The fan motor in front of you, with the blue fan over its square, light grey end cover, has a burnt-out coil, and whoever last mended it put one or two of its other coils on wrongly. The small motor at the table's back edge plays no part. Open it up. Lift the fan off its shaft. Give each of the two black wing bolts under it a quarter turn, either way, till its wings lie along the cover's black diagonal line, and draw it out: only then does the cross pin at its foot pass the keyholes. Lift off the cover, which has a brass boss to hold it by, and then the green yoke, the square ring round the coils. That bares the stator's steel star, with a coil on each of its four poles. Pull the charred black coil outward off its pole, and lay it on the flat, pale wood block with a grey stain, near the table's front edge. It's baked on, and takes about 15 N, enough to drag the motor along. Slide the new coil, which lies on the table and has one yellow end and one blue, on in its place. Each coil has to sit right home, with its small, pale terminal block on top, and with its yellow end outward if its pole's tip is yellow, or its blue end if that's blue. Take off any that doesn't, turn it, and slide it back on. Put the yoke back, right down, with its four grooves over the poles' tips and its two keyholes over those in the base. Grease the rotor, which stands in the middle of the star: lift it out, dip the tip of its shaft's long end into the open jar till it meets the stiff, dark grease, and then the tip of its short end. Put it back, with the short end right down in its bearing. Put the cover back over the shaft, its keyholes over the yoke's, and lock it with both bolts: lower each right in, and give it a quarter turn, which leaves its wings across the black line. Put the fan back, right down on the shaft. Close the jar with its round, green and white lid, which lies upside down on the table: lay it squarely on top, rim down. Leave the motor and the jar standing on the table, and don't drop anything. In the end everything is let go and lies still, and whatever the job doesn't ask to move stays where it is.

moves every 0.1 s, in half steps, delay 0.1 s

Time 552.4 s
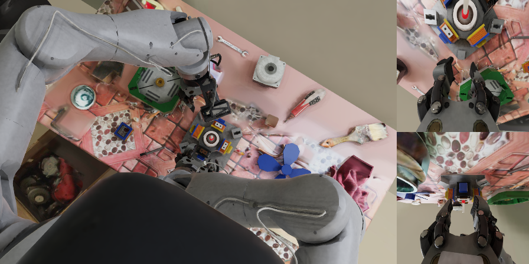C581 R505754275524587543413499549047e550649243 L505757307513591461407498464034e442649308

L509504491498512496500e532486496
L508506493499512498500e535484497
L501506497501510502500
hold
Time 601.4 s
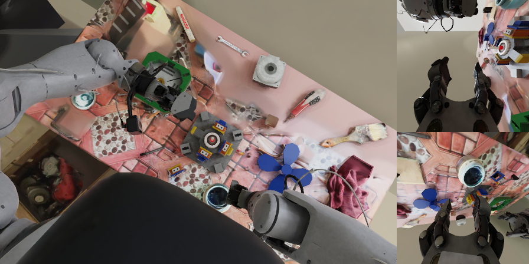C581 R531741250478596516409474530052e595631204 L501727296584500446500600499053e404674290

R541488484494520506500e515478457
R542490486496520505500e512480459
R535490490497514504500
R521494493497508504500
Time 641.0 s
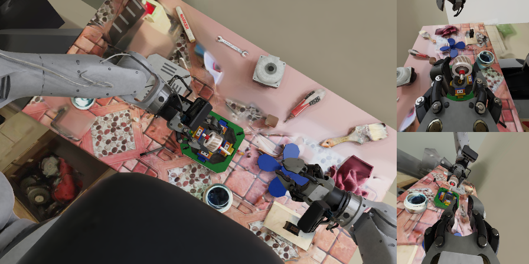C581 R549716266416499554547450573023e594661176 L513732279576539448443502418045e403662299

R520492487 L506500460522504527490
R507498496 L506502460522506527490
L505502459522506527490
L505502459522504527490
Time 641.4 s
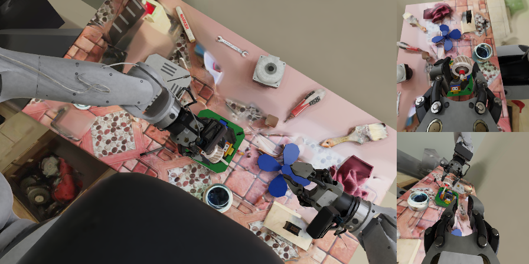C581 R551715264416499554547450573023e595660174 L514735272564563455441503419045e404660301

L507500455522506527490
L506502458522506527490
L506502458522506527490
L505504456523506529490
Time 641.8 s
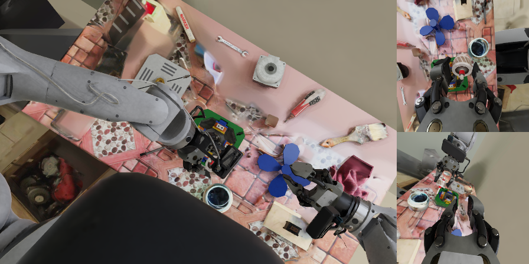C581 R551715264416499554547450573023e595659174 L514736264547582466439503421045e412661303

L507504455523506529490e572526497
L508502457522506527490e579528491
L508502457522506527490
L506506458522506527490
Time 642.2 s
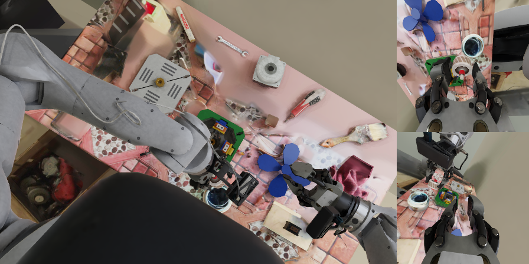C581 R551715264416499554547450573023e595659174 L515738256526594480436502423045e426665302

L507504476513504516490
L504504482509504513490
L499506487514500517490
L505504479513502516490e571482496
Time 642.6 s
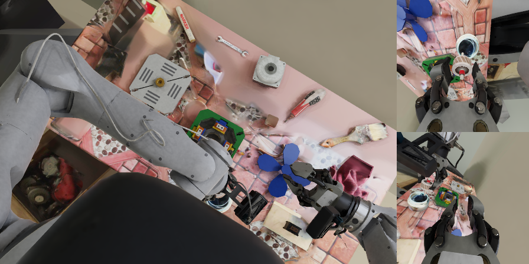C581 R551715264416499554547450573023e595659174 L515739251514598489435501424045e440666300

L505502484510504510490e561470503
L503502496512504509490
L501504493511502512490
L502504487508502511490e555474493
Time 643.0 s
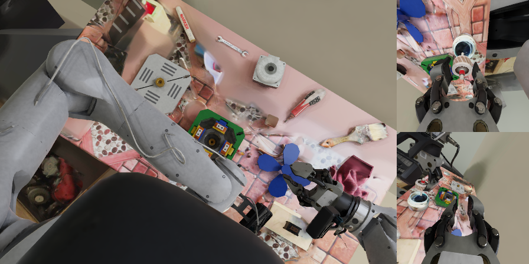C581 R551715264416499554547450573023e595659174 L515740248505600496433501425045e451662299

L502504487508502511490e558464493
L503502501508502507490
L502500504
L498500505e508488502
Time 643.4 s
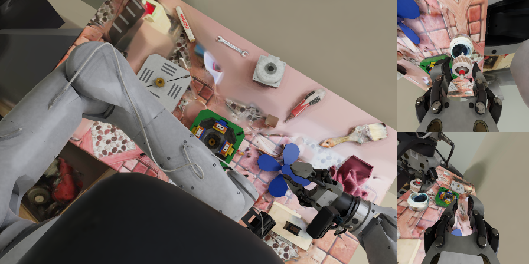C581 R551715264416499554547450573023e595659174 L516740246501600499433500426045e458659298

L498500505e508488502
L501500506
hold
hold
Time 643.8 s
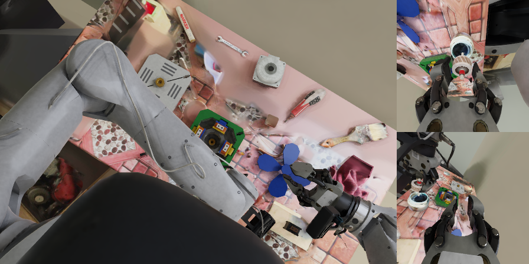C581 R551715264416499554547450573023e595659174 L516740246501600499433500426045e459657298

L500510504
L500520509
L499526507e514484501
L497524504e519478501
L499518507
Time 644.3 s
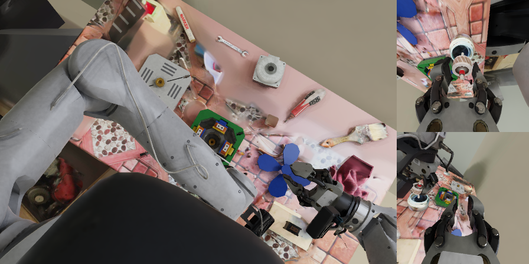C581 R551715264416499554547450573023e595659174 L516744247501600499433500426045e460657298

L498512505
L499512503
L500516500e514488497
L498516501e516486496
